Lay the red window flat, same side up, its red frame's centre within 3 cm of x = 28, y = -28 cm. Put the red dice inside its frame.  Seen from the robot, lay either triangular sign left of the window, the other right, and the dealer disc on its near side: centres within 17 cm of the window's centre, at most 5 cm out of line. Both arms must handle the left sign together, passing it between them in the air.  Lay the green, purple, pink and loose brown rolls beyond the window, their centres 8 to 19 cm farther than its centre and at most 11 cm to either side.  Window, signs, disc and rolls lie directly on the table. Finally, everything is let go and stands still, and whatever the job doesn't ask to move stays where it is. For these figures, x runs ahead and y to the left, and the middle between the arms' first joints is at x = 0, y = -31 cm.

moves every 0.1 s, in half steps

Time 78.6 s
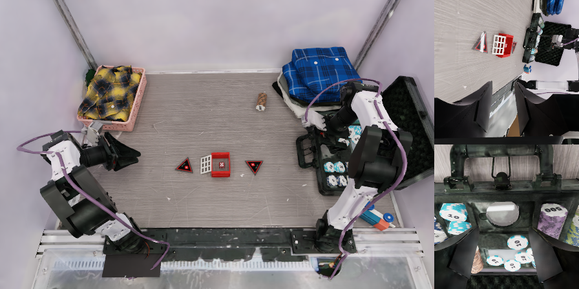C560 R595721373476597499506503600068 L430702353571546553544412518033

R496492499
R497492500
R496492502
R497494500
hold
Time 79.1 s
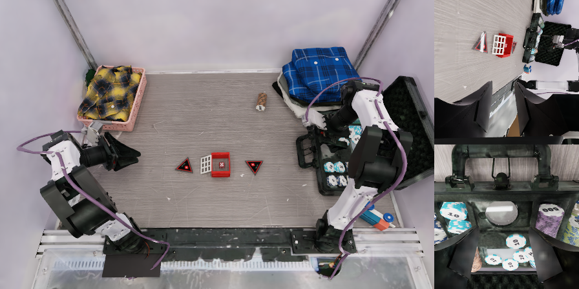C560 R595720373475597499504502600068 L430702353571546553544412518033

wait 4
R501504498
R502508497
R502518497
R504528495
R504540495
R503546500
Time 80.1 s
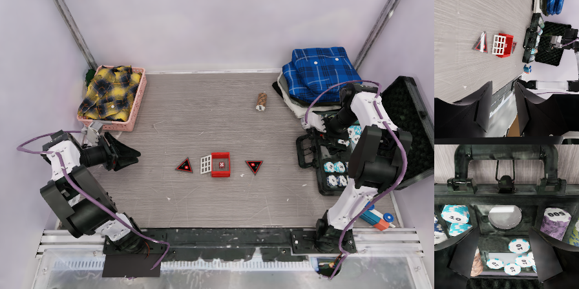C560 R595723372474597498504504600068 L430702353571546553544412518033

R505544504
R504544505
R504540505
R504536505
R504528505
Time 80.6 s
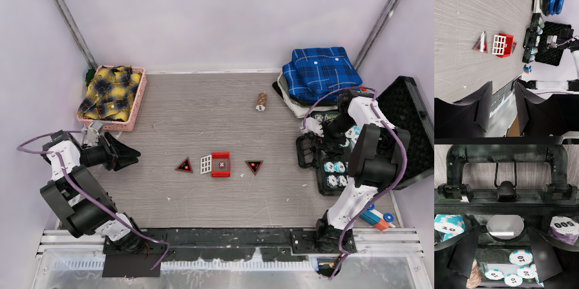C560 R595728372474597498504503600068 L430702353571546553544412518033

R504522505
R503516502
R502514501
R501514498
R501514498
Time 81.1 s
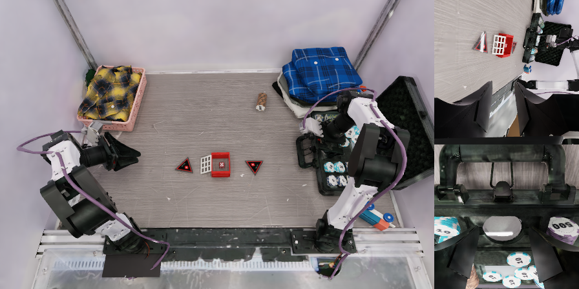C560 R595729373475597499504502600068 L430702353571546553544412518033

R501512498
R500508497
R500504497
hold
hold
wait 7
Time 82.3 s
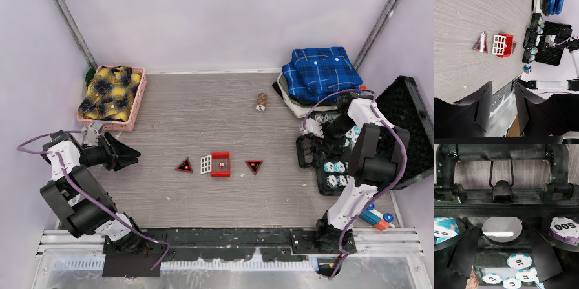C560 R596730372475597499504502600068 L430702353571546553544412518033

R497502498500500500477
R497502498500500500477
R498502493497502500483
R499500492496502502490
R499500492496502502490
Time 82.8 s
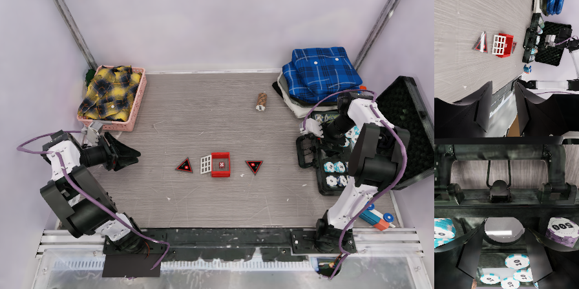C560 R596731373475597501504500600056 L430702353571546553544412518033

R499500492497502500490
R496500492
R496500492
R499500492
R499500492
R499500492
R499500492
R499500492
R499500492
R499500492
R499500492
R499500492
R498500493
R498500493
R498496496
R500492497
R498472499
R497452500
R499428502
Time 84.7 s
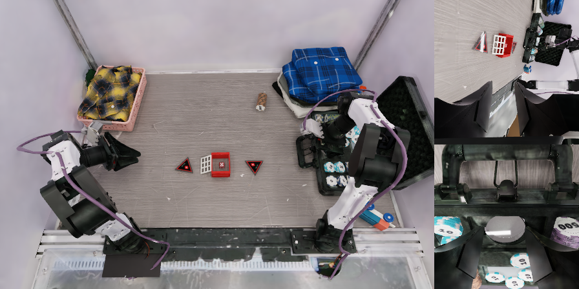C560 R596729371474597498505504600056 L430702353571546553544412518033

R501408516
R498408513
R500500500500500500490
R500500500500500500490
R501506508
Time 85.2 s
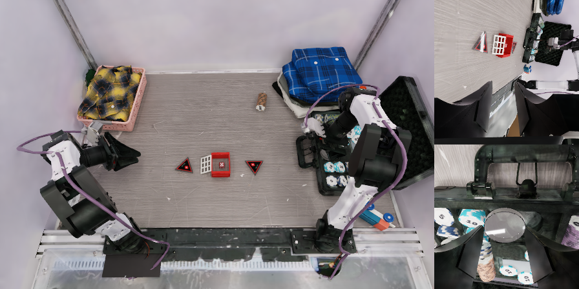C560 R594725365472595488506515599056 L430702353571546553544412518033

R509482534515498496490
R509482542518498496490
R510482543518498496490
R509482544518498496490
R511482546518496496490
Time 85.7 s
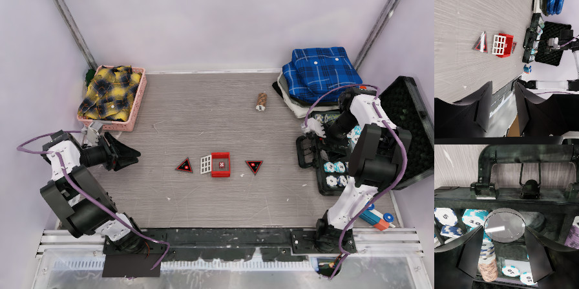C560 R594724365472595487507515599056 L430702353571546553544412518033

R510484543518496496490
R509490534515498496490
R506498522510498497490
R502500514507498498490
R503500510
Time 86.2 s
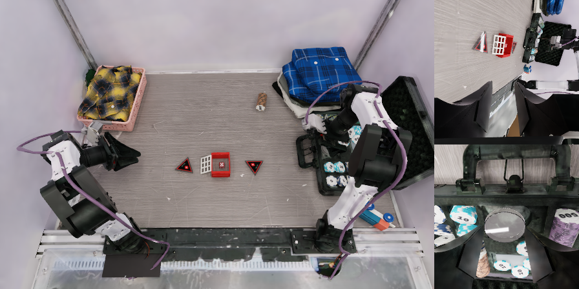C560 R595723369473596493507509599056 L430702353571546553544412518033

R502498504
hold
hold
R501490498
R501482498
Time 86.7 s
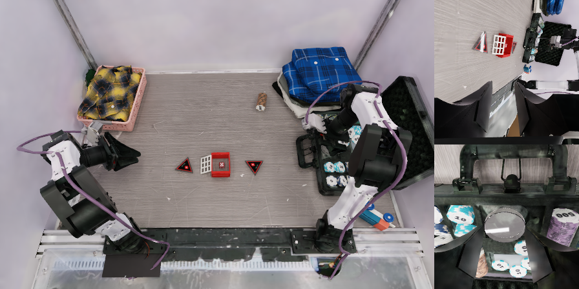C560 R595723370473596495506507600056 L430702353571546553544412518033

R501464498
R499452494
R488452483
R478458473494498501490
R446474459494498501490
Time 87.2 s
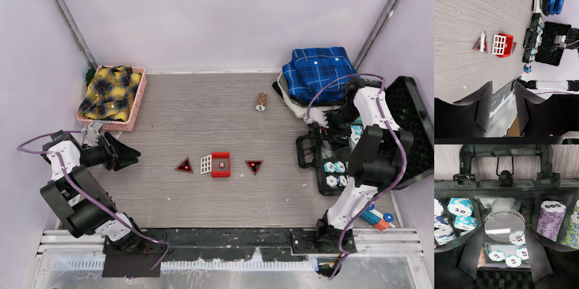C560 R595717372474596496505506600056 L430702353571546553544412518033

R419480452
R384490438
R363500433500504500490
R343508430500506500490
R331512431503510500490
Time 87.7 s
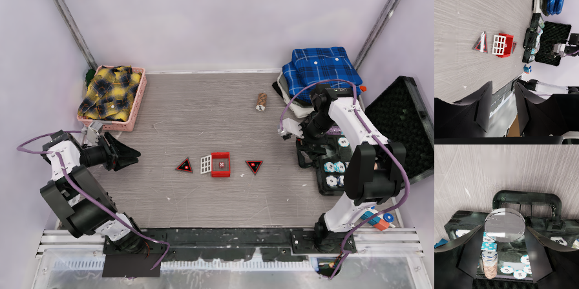C560 R570715361476597494496505600056 L430702353571546553544412518033

R321514431504512501490
R318516429504516501490
R321516431504520501490
R325518437507522500490
R338518443507524498490
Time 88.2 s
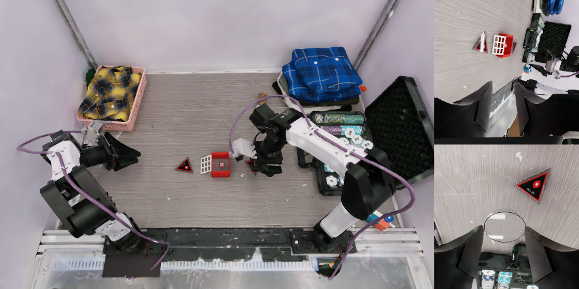C560 R533717346475597494490503599056 L430702353571546553544412518033

R346524449507524498490
R358520463507524498490
R365512474510522500490
R384506481512520501490
R399504485510518500490
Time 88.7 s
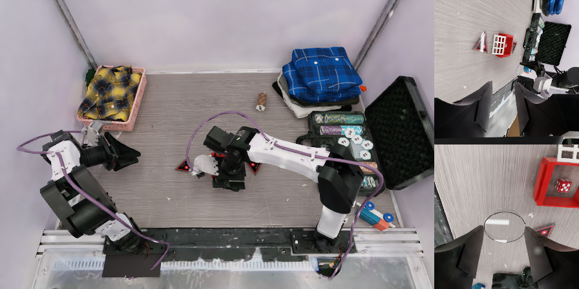C560 R506720336477597497492502600056 L430702353571546553544412518033

R426510489508516499490
R442512494507514500490
R466522499507514500490
R476528505507512500490
R483538510507510500490
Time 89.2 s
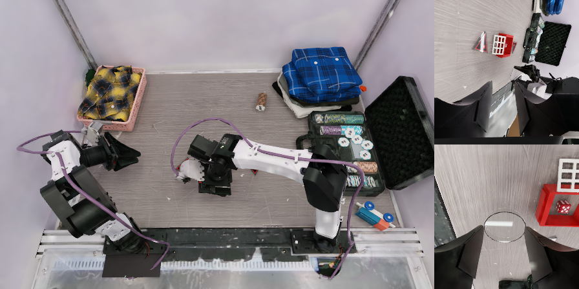C560 R497723333477597499496500600056 L430702353571546553544412518033

R490548510507508500490
R497558508506508499490
R502564504504506498490
R499560504504506498490
R496556505506506499490
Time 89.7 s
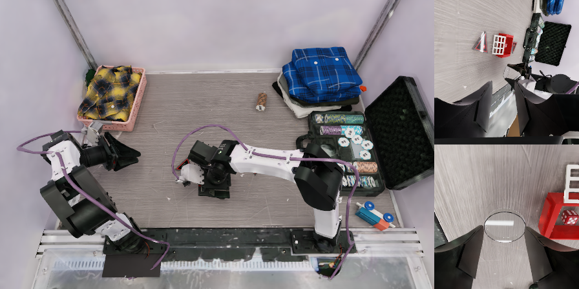C560 R497731333478597499496500600056 L430702353571546553544412518033

R496548505504506501490
R498540506504506501490
R498532506504506501490
R499526504506506499490
R502520504504506498490
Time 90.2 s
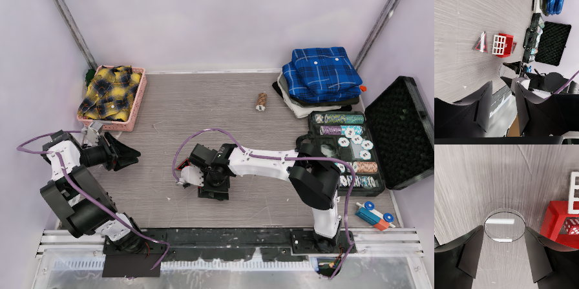C560 R496735334476597500496499600056 L430702353571546553544412518033

R504518501504506498490
R504518501502506497490
R507518500502506497490
R507514500502504497490
R504510501
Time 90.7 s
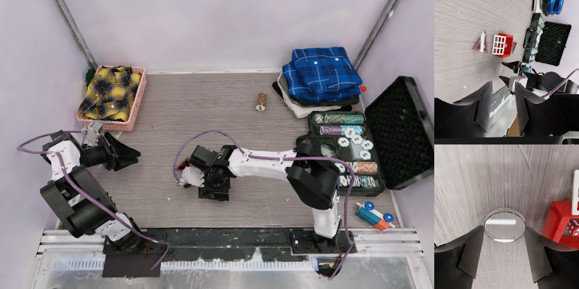C560 R497737334477597501498499600056 L430702353571546553544412518033

hold
hold
hold
hold
hold
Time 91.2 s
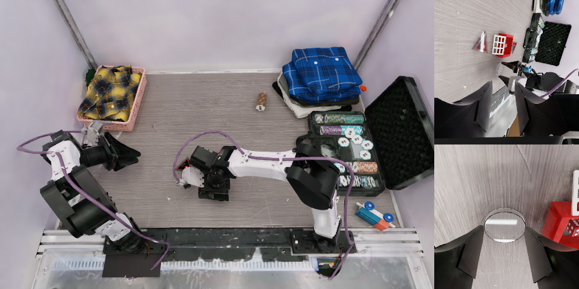C560 R496738334477597502499498600056 L430702353571546553544412518033

R501500498500500500517
R501500498500500500517
R501500498500500500515
hold
hold
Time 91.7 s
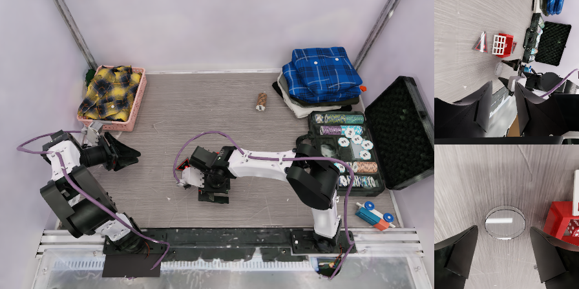C560 R497738334477597502499498600072 L430702353571546553544412518033

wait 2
R500496500
R499496502
R499476502
R499456502
R499426502
R495396504
R495382506
R502380507502504504500
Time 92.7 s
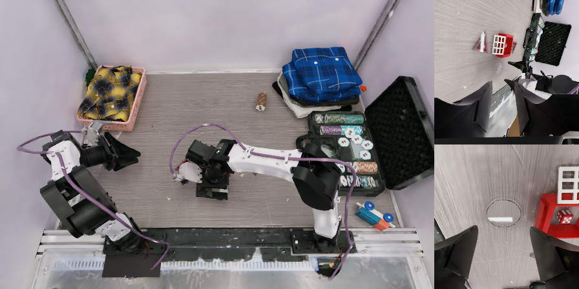C560 R495728335477597502499498600072 L430702353571546553544412518033

R523404530504516505500
R538430553505530504500
R559456594508550509500
R569470631513568512500
R579476669520584520486
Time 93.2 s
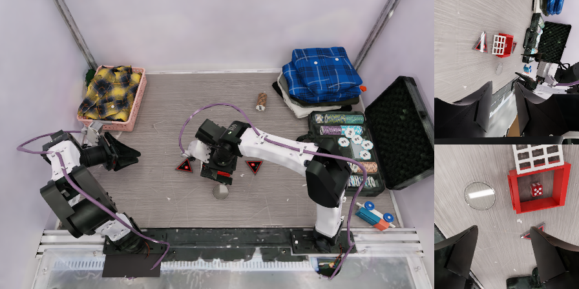C560 R503720348476597510523495597070 L430702353571546553544412518033

R583484687523596522486
R587488705528604526490
R587488717530610527500
R586494722530612527500
R583500727530614527500
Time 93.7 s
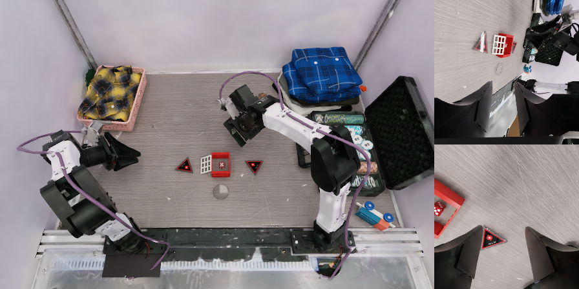C560 R523722384482591537578490562058 L430702353571546553544412518033

R578494723531610526500
R577486715534606525500
R572482694530598523500
R569482674528590519500
R563484642524578515500
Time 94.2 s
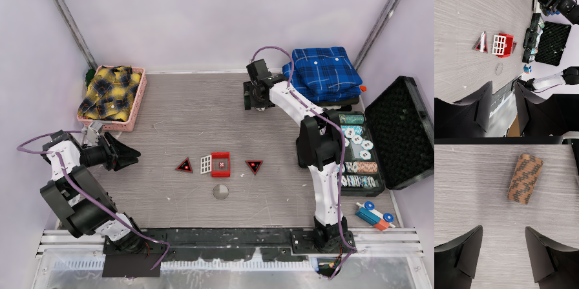C560 R536723422500583556600497504058 L430702353571546553544412518033

R561488616518566513500
R553492580511552508500
R544492558508542506500
R533492532504528501500
R528490519503520500500
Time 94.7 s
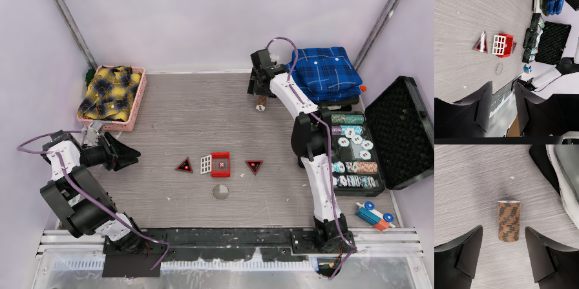C560 R541724435511579560598503478058 L430702353571546553544412518033

R524490511501512498500
R523488510502510497500
R520490510504508498500
R520492510504506498500
R519492512504506498500
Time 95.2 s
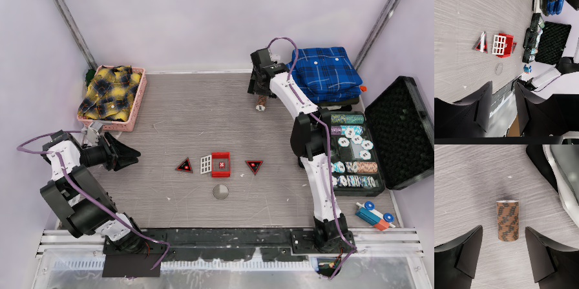C560 R542723435512580559597503476058 L430702353571546553544412518033

R517492510502504497500
R513492510
R508494506
hold
R500502497
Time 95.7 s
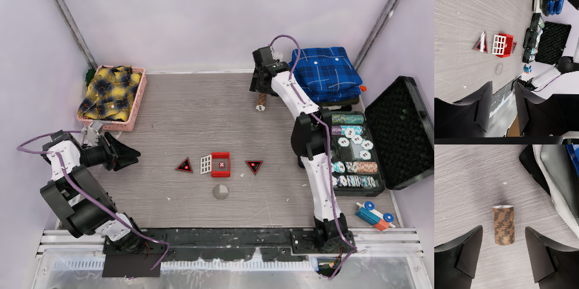C560 R544722437514579560596502474058 L430702353571546553544412518033

R498502496
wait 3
R497504500502498501500
R497508500502496501500
R496518502502492501500
R493520502503490502500
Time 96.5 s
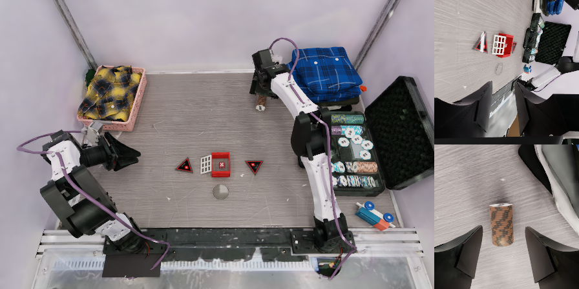C560 R545726436515580558597501474058 L430702353571546553544412518033

R491518506506490505500
R488514509508490506500
R486504512510492507500
R485494516514494508500
R485494516513494510500
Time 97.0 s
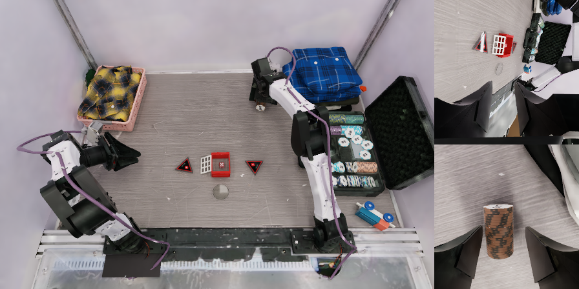C560 R545736435515581557597499476058 L430702353571546553544412518033

R486500512510494507500
R486490512510494507500
R486488512510494507500
R487490508508494506500
R488488506505494506500
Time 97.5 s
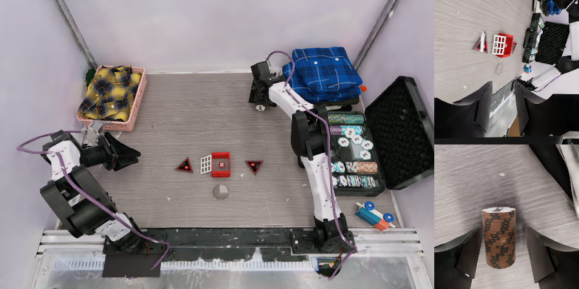C560 R544738436514580559597500476058 L430702353571546553544412518033

R488484506505494506500
R489484504505494506500
R489484504505494506500
R489484504505494506500
R489484502504496505500
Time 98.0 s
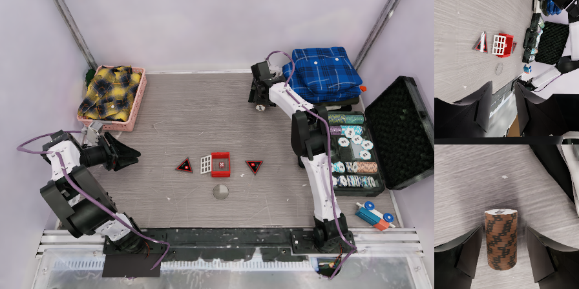C560 R544738436513579560597501477058 L430702353571546553544412518033

R492484501502496504500
R494486501
R497486500
R499486502
R502486501
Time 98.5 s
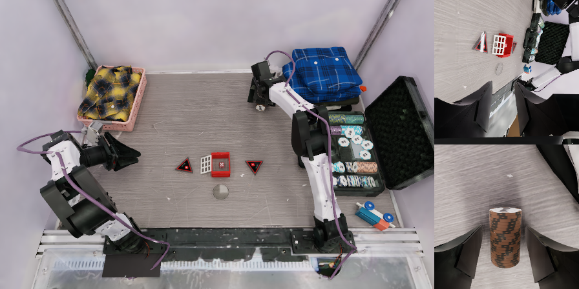C560 R543738436510579560598504479058 L430702353571546553544412518033

R502490501
R502492501
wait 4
R504500501
R504500501
hold
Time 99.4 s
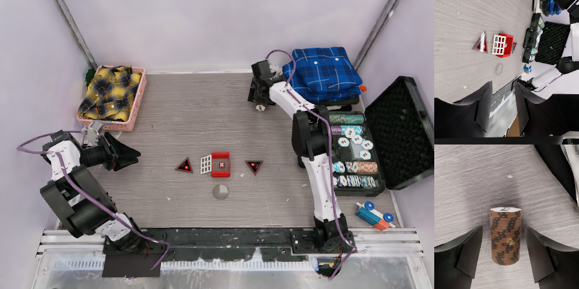C560 R543736436510579561598504479058 L430702353571546553544412518033

R502500501501502498468
R502500501501502498468
R502500501501502498477
R503500502502500501489
R503500502502502501489
R502500501502500501489
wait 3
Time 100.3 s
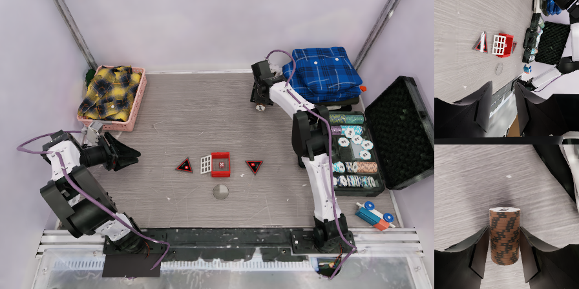C560 R543736436510579561598504479039 L430702353571546553544412518033

hold
hold
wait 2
R499490502
R499482502
R499460502
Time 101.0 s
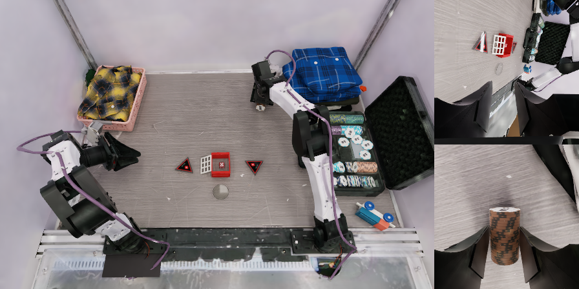C560 R543736436510579561598504479039 L430702353571546553544412518033

R499440502
R499420502
R497408508
R478418493506482499490
R458432479505464496490
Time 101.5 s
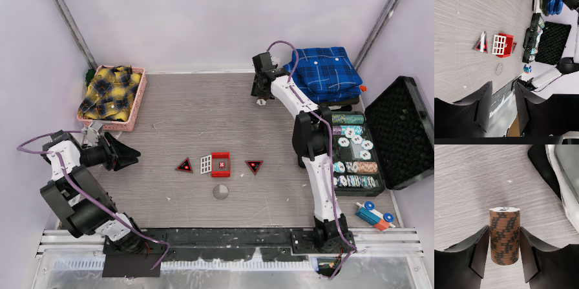C560 R543727436510578561598503480039 L430702353571546553544412518033

R419452452506430492490
R378462436509400492490
R332464424516368492490
R301462422519346494490
R294462421524336495490
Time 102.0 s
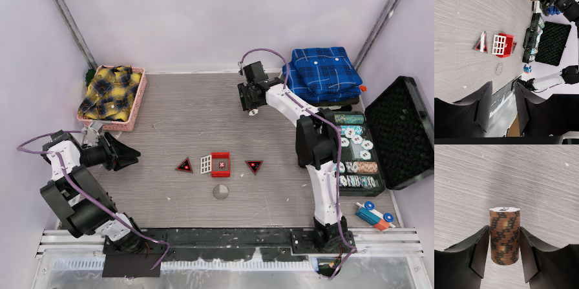C560 R524726421480580557592495539039 L430702353571546553544412518033

R298462419524332498490
R314468418522340497490
R329472415520350497490
R352476427514370498490
R373500433508388499490
